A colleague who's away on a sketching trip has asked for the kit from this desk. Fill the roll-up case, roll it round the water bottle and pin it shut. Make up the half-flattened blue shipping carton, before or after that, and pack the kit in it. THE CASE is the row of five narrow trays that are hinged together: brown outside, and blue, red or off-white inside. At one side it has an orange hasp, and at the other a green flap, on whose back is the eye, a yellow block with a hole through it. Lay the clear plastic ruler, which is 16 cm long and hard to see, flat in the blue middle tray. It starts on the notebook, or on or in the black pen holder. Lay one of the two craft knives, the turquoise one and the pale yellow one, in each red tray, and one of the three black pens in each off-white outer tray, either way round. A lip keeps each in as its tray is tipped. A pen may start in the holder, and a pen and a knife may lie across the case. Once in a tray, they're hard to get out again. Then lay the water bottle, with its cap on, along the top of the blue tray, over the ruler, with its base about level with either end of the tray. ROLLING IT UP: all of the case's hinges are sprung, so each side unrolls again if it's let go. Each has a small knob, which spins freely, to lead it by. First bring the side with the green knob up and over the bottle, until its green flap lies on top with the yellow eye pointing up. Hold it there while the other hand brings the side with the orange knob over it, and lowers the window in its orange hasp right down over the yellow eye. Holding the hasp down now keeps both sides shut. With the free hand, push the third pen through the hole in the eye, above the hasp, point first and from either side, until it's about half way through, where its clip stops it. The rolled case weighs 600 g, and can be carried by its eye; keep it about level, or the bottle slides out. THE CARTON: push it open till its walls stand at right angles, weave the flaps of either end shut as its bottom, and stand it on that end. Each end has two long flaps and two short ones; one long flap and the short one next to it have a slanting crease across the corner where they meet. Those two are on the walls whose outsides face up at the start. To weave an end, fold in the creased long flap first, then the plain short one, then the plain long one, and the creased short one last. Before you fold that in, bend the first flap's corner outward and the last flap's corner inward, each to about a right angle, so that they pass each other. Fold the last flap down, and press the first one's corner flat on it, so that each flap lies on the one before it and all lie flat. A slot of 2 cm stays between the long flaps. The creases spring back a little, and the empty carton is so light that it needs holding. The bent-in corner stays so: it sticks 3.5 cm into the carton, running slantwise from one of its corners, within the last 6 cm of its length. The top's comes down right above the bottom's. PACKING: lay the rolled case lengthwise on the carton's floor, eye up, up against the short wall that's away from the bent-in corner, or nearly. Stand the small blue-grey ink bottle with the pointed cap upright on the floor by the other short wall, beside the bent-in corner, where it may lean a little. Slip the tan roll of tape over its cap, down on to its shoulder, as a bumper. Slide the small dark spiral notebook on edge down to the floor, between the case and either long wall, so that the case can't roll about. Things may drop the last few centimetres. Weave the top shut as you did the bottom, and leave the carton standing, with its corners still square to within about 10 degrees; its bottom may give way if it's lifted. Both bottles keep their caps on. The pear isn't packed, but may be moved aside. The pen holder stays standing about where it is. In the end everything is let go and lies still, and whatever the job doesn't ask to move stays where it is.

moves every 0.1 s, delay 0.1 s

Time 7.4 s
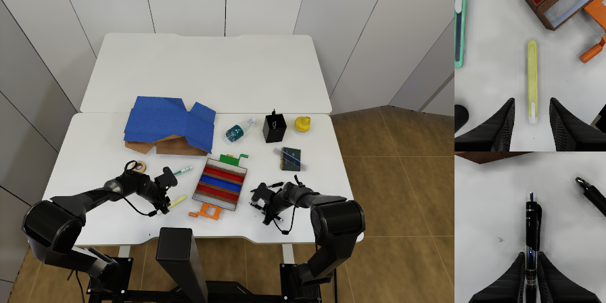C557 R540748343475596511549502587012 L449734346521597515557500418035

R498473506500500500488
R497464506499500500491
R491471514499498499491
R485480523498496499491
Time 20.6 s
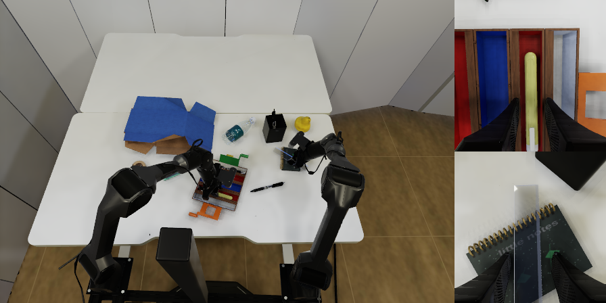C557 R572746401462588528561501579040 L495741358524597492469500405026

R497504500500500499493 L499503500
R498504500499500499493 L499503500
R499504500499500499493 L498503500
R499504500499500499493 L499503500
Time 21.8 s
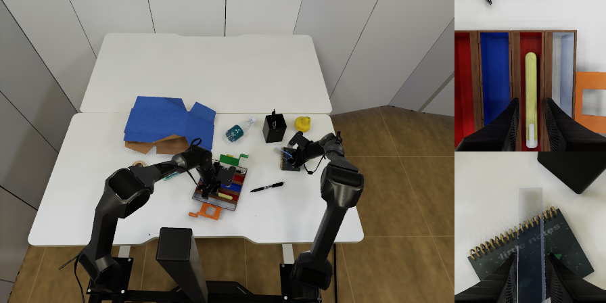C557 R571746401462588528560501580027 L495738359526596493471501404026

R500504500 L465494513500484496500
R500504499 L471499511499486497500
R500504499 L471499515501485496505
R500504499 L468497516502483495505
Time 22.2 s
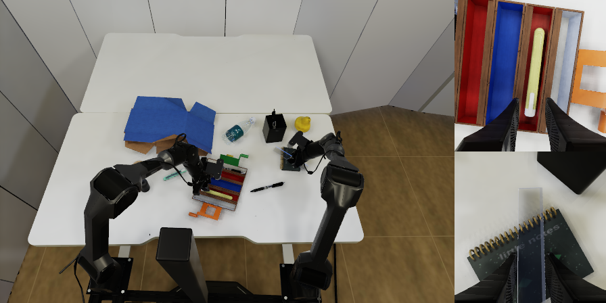C557 R571746401462588528560501580027 L485735362529596496484500401027

R500504499 L474497512502486496500
R500504499 L471497515502485495500
R500504499 L467498517502484494500
R500504499 L474498513501487495500
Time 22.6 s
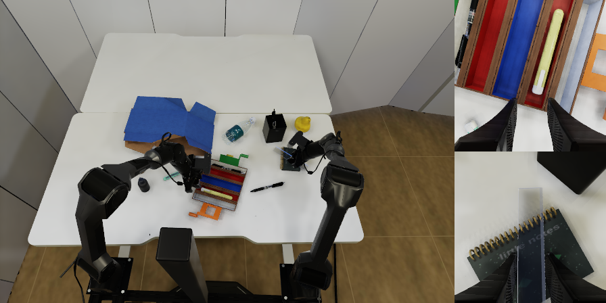C557 R571746401462588528560501580027 L477735366534594501500501400030

R494490499 L474498514502487496500
R488476498500499499500 L474498513502487496500
R484466497500498499500 L472498512502486496500
R473462495501496498500 L470498514502486496500
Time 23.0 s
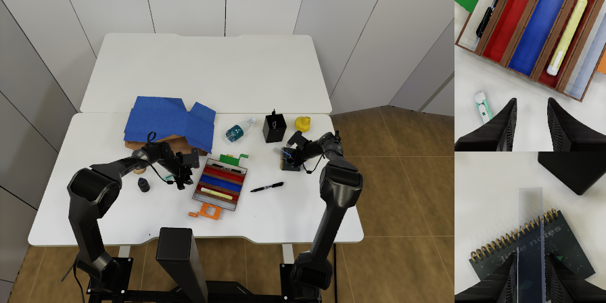C557 R570745401463589527561501580027 L469735370538592506515501401030

R467461494501495498500 L470497514502486496500
R461463492501494498500 L470497514502486496500
R471473491500496499500 L479498510502490497500
R471476489500496499500 L479498510502490497500
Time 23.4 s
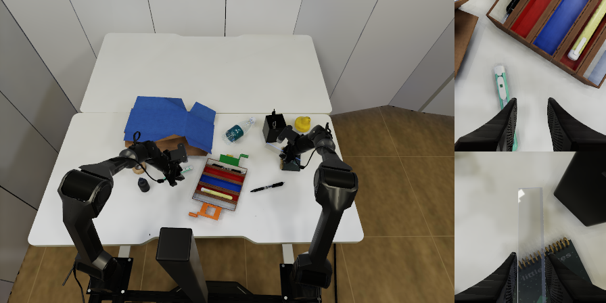C557 R560737401465590526556498583027 L460735374540591513530500405030

R468476486500496499500 L476498510502489497500
R464474485500495499500 L472498511502487496500
R471477488500496499500 L477498510501490497500
R471479486500496499500 L487498506501494499500
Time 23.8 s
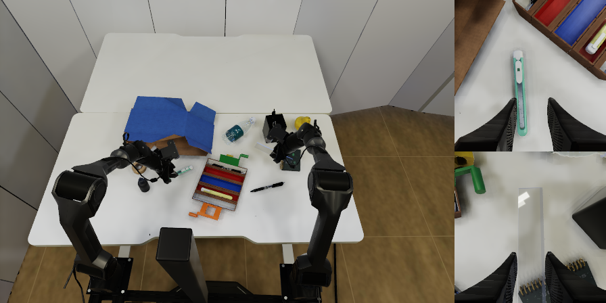C557 R549732399466591524552497585027 L453735377542589518541499409030

R468481483499496499500 L494498503501497500500
R464480481499495498500 L497498501
R472482485499496499500 L497498501
R472484483499496498500 L497498501
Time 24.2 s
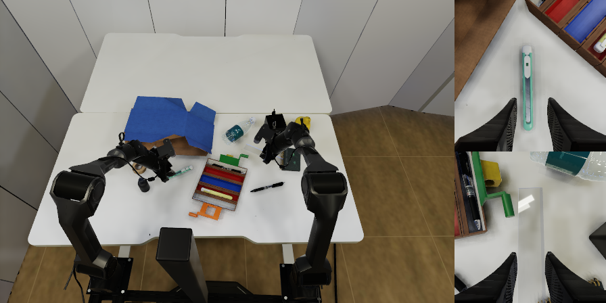C557 R538730396467592522548497588027 L451735378542589519543499410030

R470485480498496498500 L497498501
R465486477498496497500 L497498501
R473487480499496498500 L497498501
R474490479498496498500 L498499500
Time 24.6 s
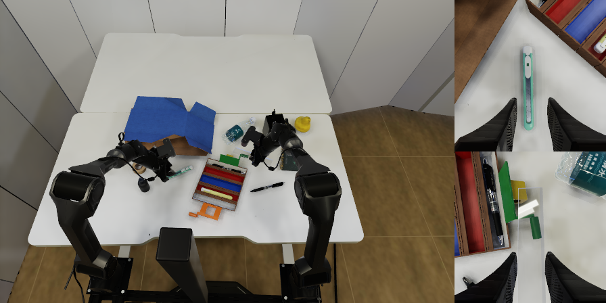C557 R527728391469593519543497590027 L451735378542589520543500410030

R473492477498496498500
R469493474497496497500
R476492479498497498500
R477495478498497497500
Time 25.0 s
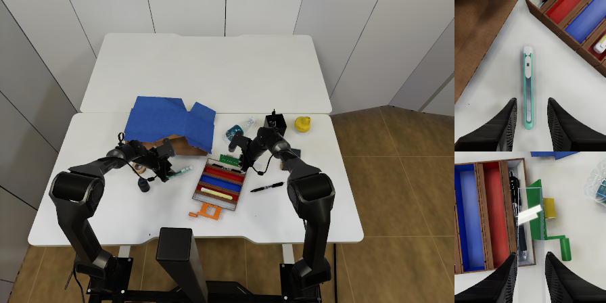C557 R517729385471594515539498592027 L451734378542589520544500410030

R476499475497497496500
R475501473496497495500
R480499477497497496500
R484502480497497497500
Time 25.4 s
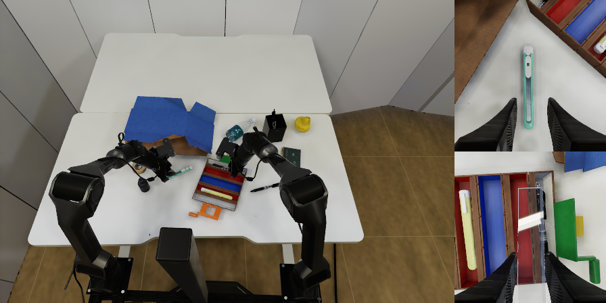C557 R508731379474596512535498594027 L451734378542589520544500410030

R488504482497498497500
R490505483496498496500
R492504484496499496500
R494502486497499497500
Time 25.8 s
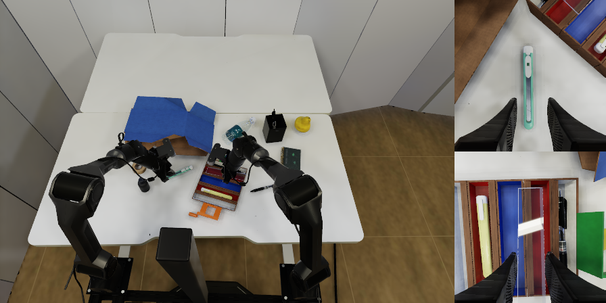C557 R502733374477597508532499595027 L451734378542589520544500410030

R496499490
R497498492499499498500
R497498491
R497499490498499498500
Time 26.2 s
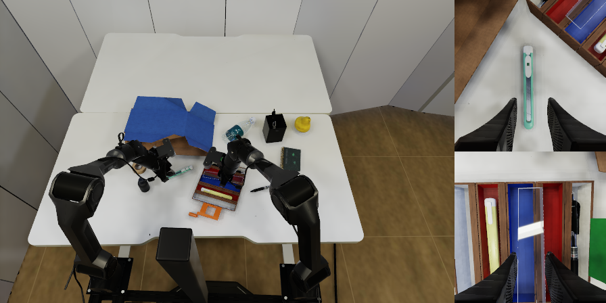C557 R500735372479598507531500595027 L451734378542589520544500410030

R497499491498499498500
R500498492
R501496495
R502495497
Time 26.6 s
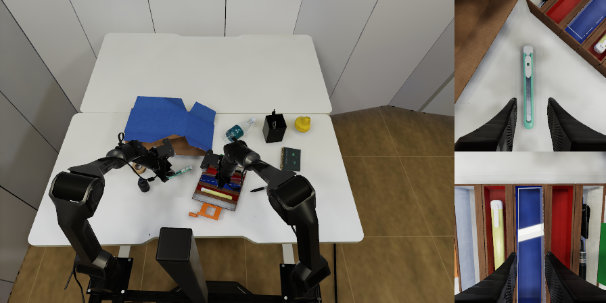C557 R498736370480598506530500595027 L451734378542589520544500410031

R503495497
R503494497
R503494497
R503494497
R503494497
R503494497
R502494498
R501494499
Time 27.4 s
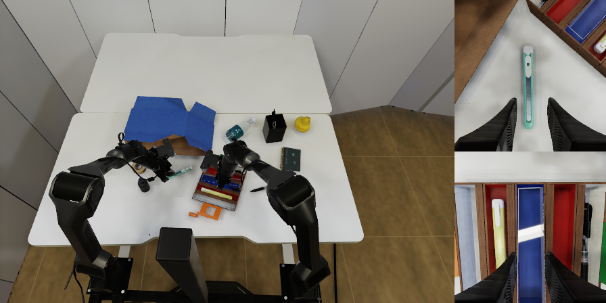C557 R498736370481598505530501595027 L451734378542589520544500410031

R500494500
R500494501
R500494501
R500495501
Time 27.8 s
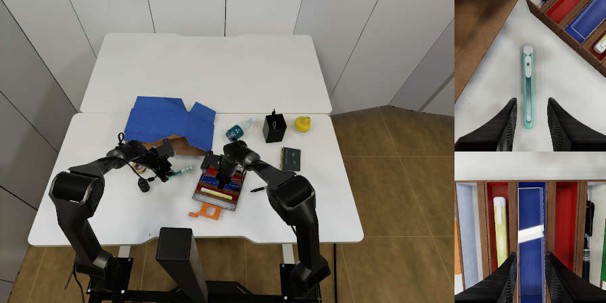C557 R499736369481598504530502595027 L451734378542589520544500410031

R500496501
R499496501
R499497500
R499497500
R500497501
R500497501
R500497501
R499498500
R499498500
R500498501
R500498501
R500503501500499500490
R501509500500497500490
R501511500500498500490
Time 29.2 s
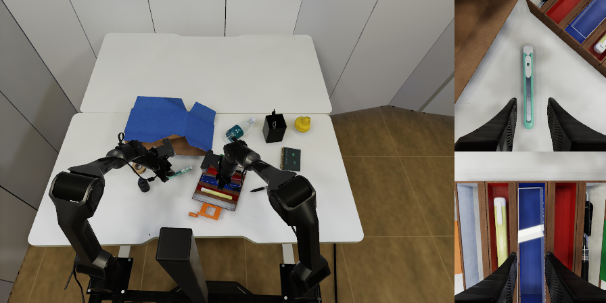C557 R499736369481598505529501596027 L451734378542589520544500410031

R501512500500500499490
R500513501500502500490
R500514501500504500490
R500515500499504500490 L503512504
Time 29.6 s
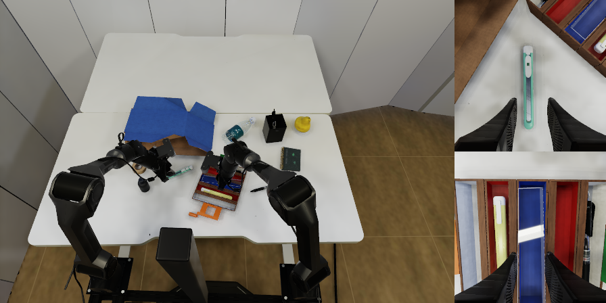C557 R499737369481598505529501596027 L451734378542589520544500410031

R500515500499504500490 L506523509
R496512502500501500490 L509532510
R493510503500498500490 L513535509
R490508503 L513528508
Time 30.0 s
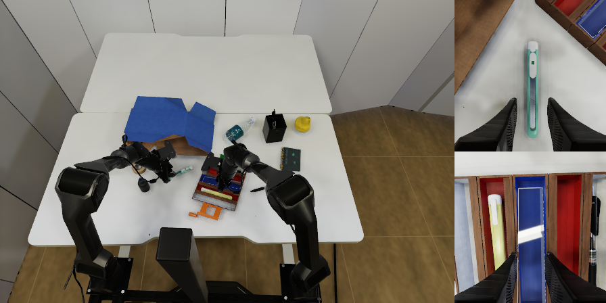C557 R499740369482598504532502595027 L451742380541589520545500411031

R488505505 L512521507501500499500
R491503503 L509513506
R495503502 L507508505
R497503501 L505506503
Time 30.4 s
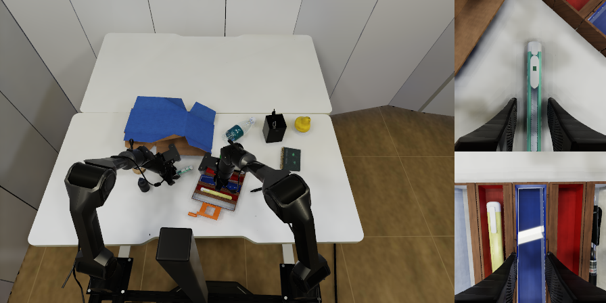C557 R497741370482598504531501595027 L454748382541589521546500411031

R497503500 L504506501
R497503500500499500514 L504506500
R497503501500500500512 L504506500
R497504500500500500507 L503505499
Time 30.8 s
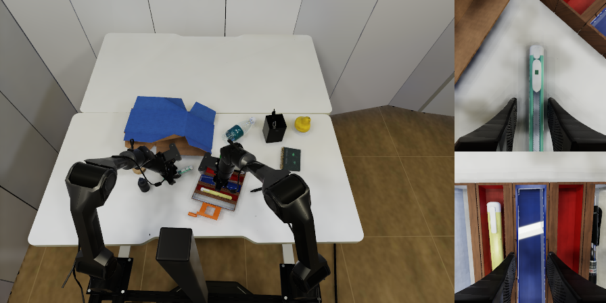C557 R496741370482598504530501595034 L454748382542588522546501411031

R498504501 L502505499
R499504501 L501505498
R499504501 L501505497
R499504501 L501505497499500500469
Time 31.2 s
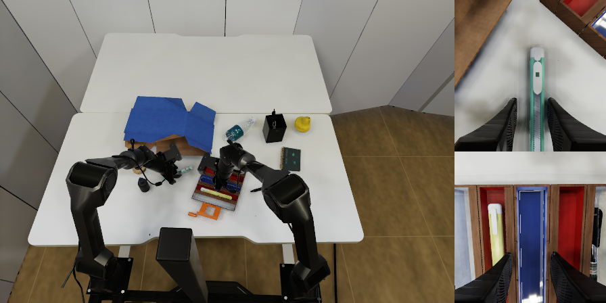C557 R496741370482598504530501595038 L455748383542588523546501411031

R499504501 L501505497498500500469
R499503501 L502505496498501500484
R499501501 L502505495497501500486
L502505494497502500486
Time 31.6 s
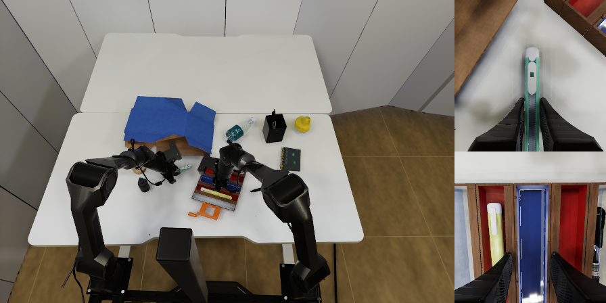C557 R496742370482598504530502595038 L454748384541588524547503412014

L502505494497501500486
R503486506502502502500 L502505494
R508473510503504503500 L502505494
R509469510503504503500 L502505494
R517471518505508505500 L504490494498502500490
R524479523506512506500 L506475494498503500490
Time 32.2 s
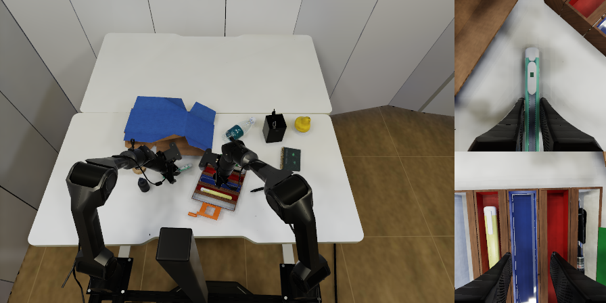C557 R497737373480598508533499594038 L455748384541588524547502412014

R526485523506513506500 L507467494498504500490
R527487527507515507500 L516464498500509499490
R528486529508515509500 L525467501501513499490
R524487526508514508500 L526474500501513499490
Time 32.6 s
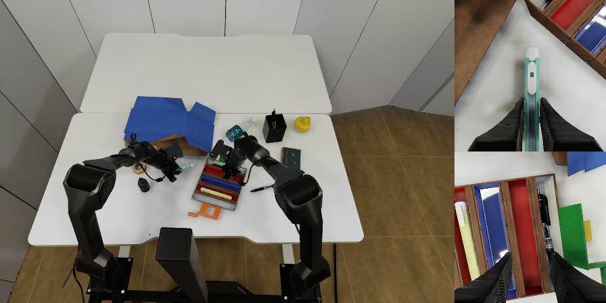C557 R506733380477596517545495589038 L458741382542589519541500409014

R525486527508514508500 L529479499501514499490
R526485528508515509500 L531484498501515500490
R524486525507513508500 L527487498501514500490
R526485527508514509500 L531490497500515500490
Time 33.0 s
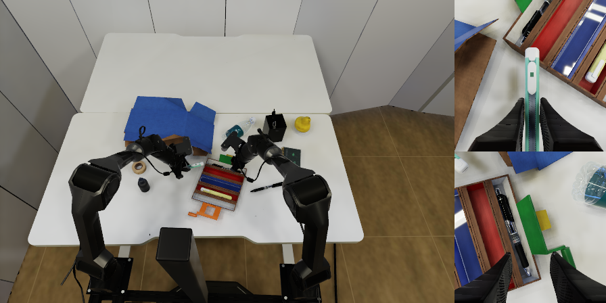C557 R514730389474592529559492581038 L467736381545589512526501403014

R527485528509515509500 L535491498500516500490
R524486525508513508500 L533492498501515499490
R526485526509513508500 L534493497501516499490
R528484528509514508500 L535494498501517500490
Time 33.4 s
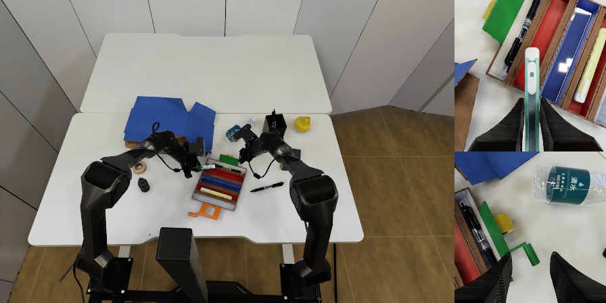C557 R522727397472587540571491570038 L478735380546589504510500400014

R525485525508513507500 L531494498501515500490
R527485527509514508500 L531494498501515500490
R528484529510515508500 L531495498501517500490
R526485527509513508500 L527495498501515499490
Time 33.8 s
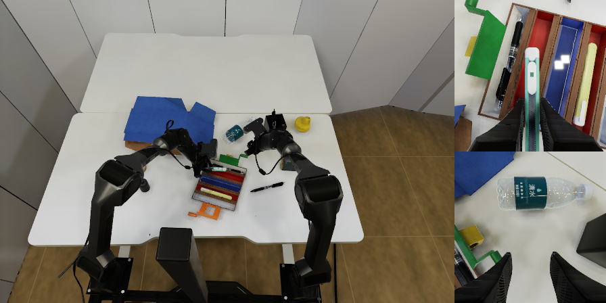C557 R531724405473581551581491558038 L489735380546589497493500400014

R528486527508513507500 L528496497501516499490
R529487530509514508500 L530497497501517499490
R526488527508513507500 L526496498501515500490
R528488528508514507500 L515495497501510500490
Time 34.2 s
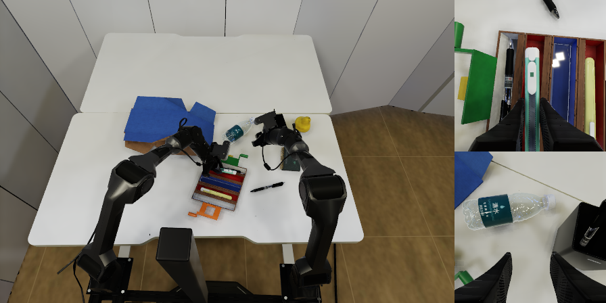C557 R539720414475574562589493544038 L499736379545588489477500403014

R527488528508513507500 L505494498501505500490
R527488527508513507500 L501493500
R520491518506510505500 L500492501
R517492515505508504500 L500492501
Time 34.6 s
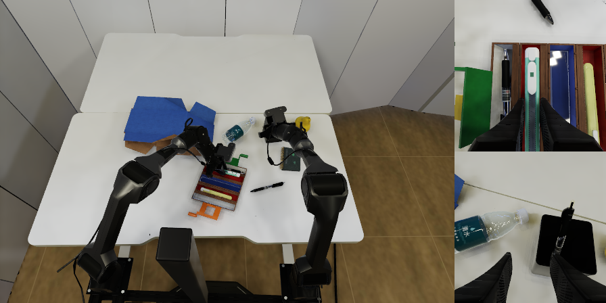C557 R547718422479568571595496531038 L501737378544589486471500404014

R515493514505507503500 L500492501
R515493514504507503500 L500492501
R515493513504506503500 L500492501
R513493511504506503500 L500492501
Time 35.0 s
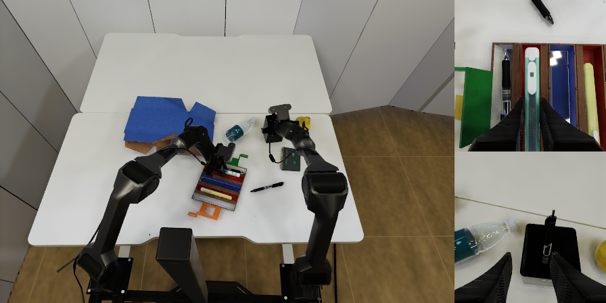C557 R550716425482564575597498525038 L502737378544589486471500404014

R513494509503505503500 L500494501
R512494509503505502500 L500495501
R512495509503505501500 L500496501
R512495509503505502500 L500496501
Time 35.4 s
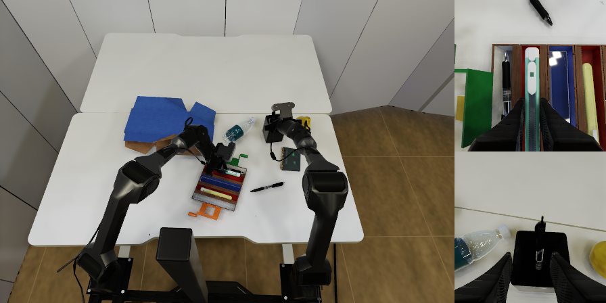C557 R553715428484562577598500521038 L502736378544589486470500405014

R510496506503504501500 L500496501
R508496504502502500500 L500496501
R506497503 L500497500
R505497502 L500498500
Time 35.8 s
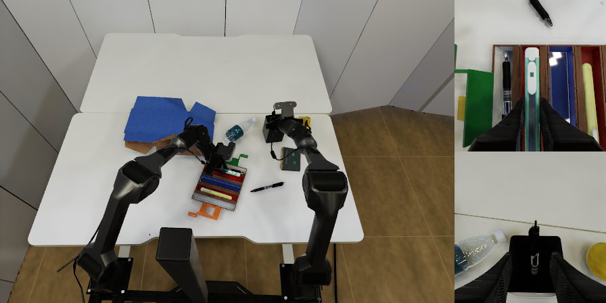C557 R554715429485560578598501518038 L502736378544589486470500405014

R505497502
R505497501
R505498501
R505498501
R505498501
R505498501
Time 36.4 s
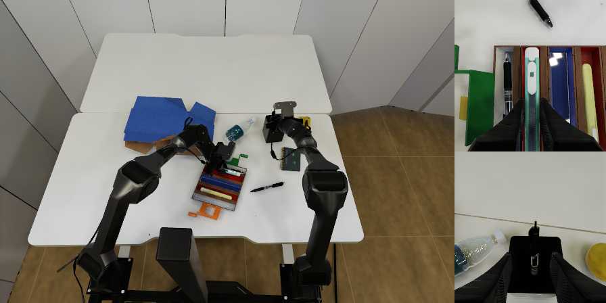C557 R554715429485560578598500518038 L502735378545589487470501405014

R505498501
R505498501
R504498501
R502498501
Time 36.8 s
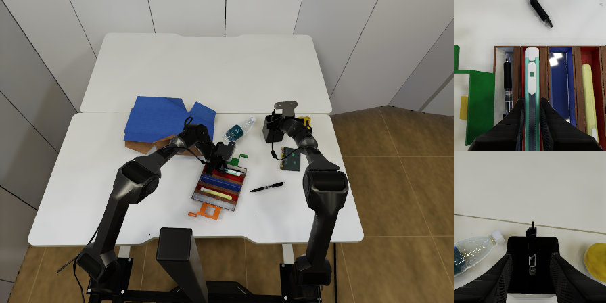C557 R555715430485560579598500518038 L502735378545589487470501405014

hold
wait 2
R498504510501503500500 L499505501
R496509519502505500500 L498511502
R495514525502505500500 L498515502
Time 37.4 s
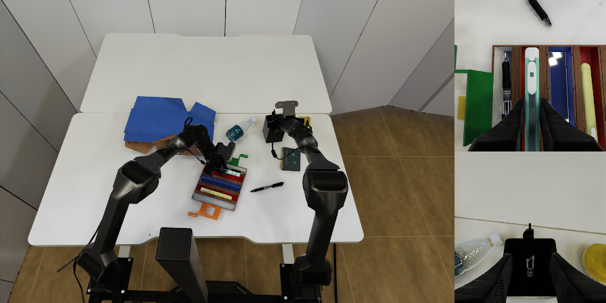C557 R556715431487559579599501515038 L501736378544589486469500405014

R492518525 L499518503
R492515521 L499517503
R494512516 L500514502
R494507510 L500509502
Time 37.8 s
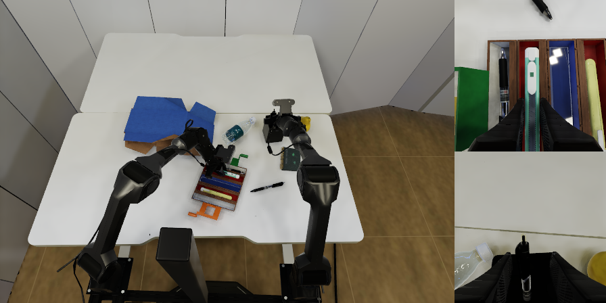C557 R556721439491559580599500511038 L501740378544589486468501405014

R495505506 L500506502
R495504502 L500505501499499499514
R495503500 L500505501499499499513
R495502499 L500505501499499500510
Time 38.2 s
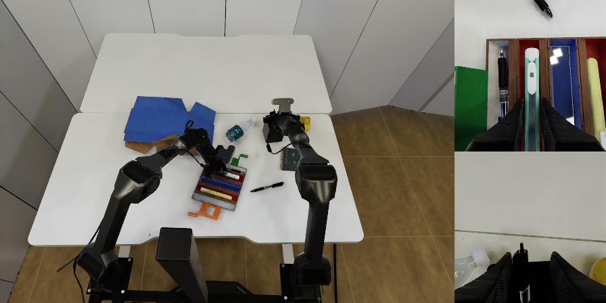C557 R556722442491558581599500511038 L501740378544589486468501405021

R495502499 L500504501
R495502499 L500504502
R495502499 L499504502
R495502499 L499504502
R495502499 L500504502
R495502499499499500463 L499489502
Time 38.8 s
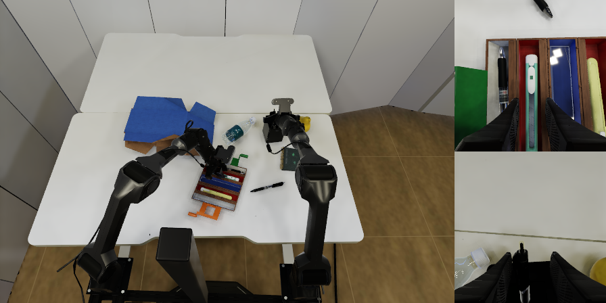C557 R556722442491558581599500511038 L501740378544589486468501405026

R495502499499499500463 L499474502
R495502499499499500478 L499476502
R495502498499499500487 L486480496500491499500
R495502498499499500487 L474487490499483499500
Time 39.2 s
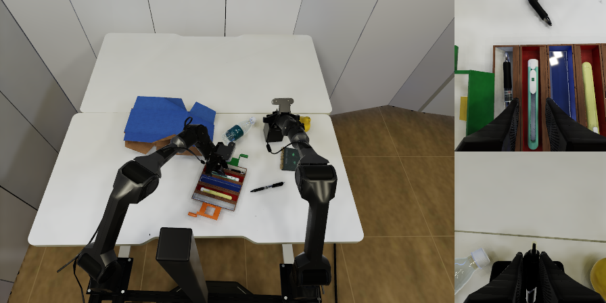C557 R556722442491558581599500511015 L501735378544589487469501405026

R495487501499499500487 L470492489499480498500
R495473503 L473492494500480498500
R496461505 L477492495501481497500
R496468503 L485494498501486498500
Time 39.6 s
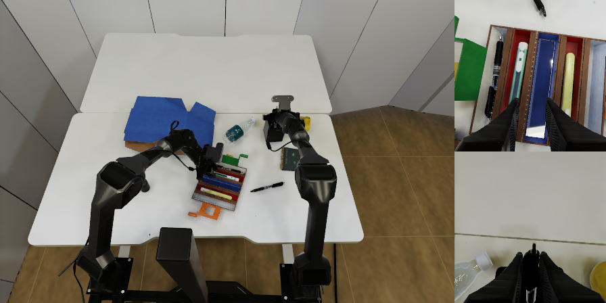C557 R555718443491559580599501511015 L491731374546588494486501401026

R496465502 L485495497500486498500
R496460503 L483495495500485498500
R496454504 L479494493500483498500
R497465502 L484495497500487498500
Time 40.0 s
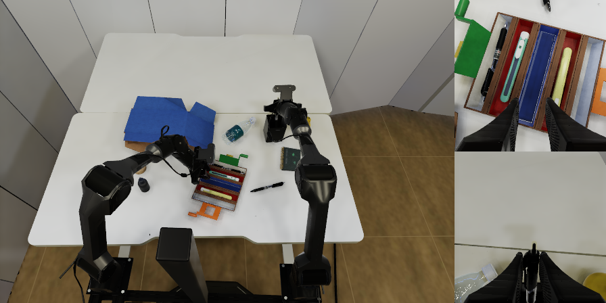C557 R555707445491559580599501511015 L486729371548588502500502400026

R495470499499499499490 L480493496500484498500
R493471496499498499490 L473491492500480498500
R484471493499496499490 L466490489500476497500
R476473491500495498490 L464489488501474497500
